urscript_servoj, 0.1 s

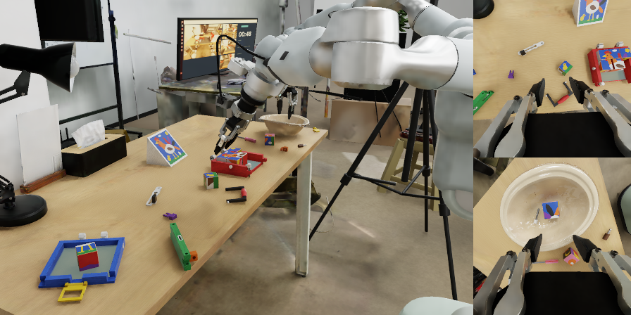R joints 59 60 -134 58 -108 26 54, 621 -428 98, 11 -7 -99, -84 53 -13, 63. L joints -41 -37 75 -104 -143 31 -56, 590 199 142, 52 -6 -85, -4 -100 5, 46. Camera 121 1120 484, 40 -86 -33, -91 -42 0
servoj([1.0372, 1.0428, -2.3472, 1.0180, -1.8902, 0.4516, 0.9504]) # right
rq_move(92) # right
servoj([-0.7236, -0.6389, 1.3027, -1.8068, -2.4967, 0.5376, -0.9759]) # left
rq_move(135) # left

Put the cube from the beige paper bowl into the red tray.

servoj([0.9852, 1.0633, -2.3698, 0.9095, -1.9210, 0.3989, 1.0391]) # right
rq_move(90) # right
rq_move(133) # left
